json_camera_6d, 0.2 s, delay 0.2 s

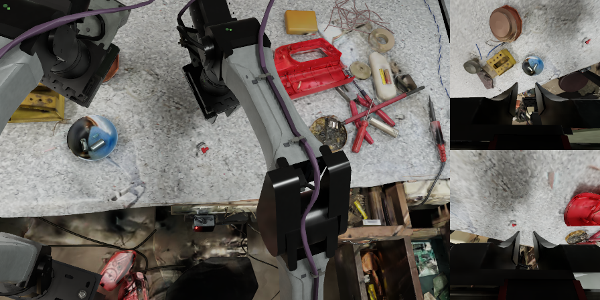R -13 -70 849, -17 18 97, 89 -40 22, 30. L -237 -96 721, -3 1 100, 86 50 3, 40. Camera 843, 13 -35 -93
{"right": {"position": [-0.013, -0.070, 0.849], "rotation": [-0.429, -0.899, 0.091, 0.888, -0.401, 0.225], "gripper": 0.030}, "left": {"position": [-0.237, -0.096, 0.721], "rotation": [0.504, -0.863, 0.024, 0.863, 0.505, 0.026], "gripper": 0.040}}

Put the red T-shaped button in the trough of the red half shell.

{"right": {"position": [-0.036, -0.033, 0.849], "rotation": [-0.560, -0.815, 0.149, 0.814, -0.507, 0.283], "gripper": 0.030}, "left": {"position": [-0.237, -0.096, 0.721], "rotation": [0.504, -0.863, 0.024, 0.863, 0.505, 0.026], "gripper": 0.040}}
